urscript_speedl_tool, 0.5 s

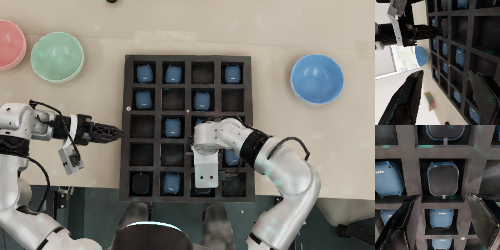R 39 922 148, 0 100 0, -100 0 1, 48. L -151 849 168, 88 47 -6, -47 88 6, 48. Camera 987, 0 97 22, 100 0 0

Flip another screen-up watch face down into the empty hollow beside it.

speedl(in_tool([-0.001, 0.000, 0.023, 0.01, -0.01, -0.03]), a=5) # right
rq_move(121) # right
speedl(in_tool([0.000, 0.000, 0.000, 0.00, 0.00, 0.00]), a=5) # left
rq_move(104) # left
